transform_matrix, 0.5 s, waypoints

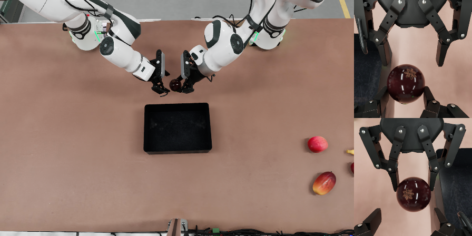R 357 -34 165, -2 58 -82, 100 3 0, 85. L 365 19 163, 2 -57 -82, -100 -3 0, 58. Camera 846 30 1064, -33 -2 -94, -1 100 -2
right matrix: -0.024 1.000 -0.020 0.357 0.817 0.031 0.576 -0.034 0.576 -0.002 -0.818 0.165; gripper: 0.085
left matrix: 0.028 -0.999 0.020 0.365 -0.820 -0.034 -0.571 0.019 0.571 -0.001 -0.821 0.163; gripper: 0.058

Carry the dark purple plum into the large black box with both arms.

right matrix: -0.024 1.000 -0.017 0.366 0.819 0.029 0.573 -0.015 0.574 0.000 -0.819 0.165
left matrix: 0.027 -0.999 0.018 0.365 -0.820 -0.033 -0.572 0.019 0.572 0.000 -0.820 0.163; gripper: 0.018
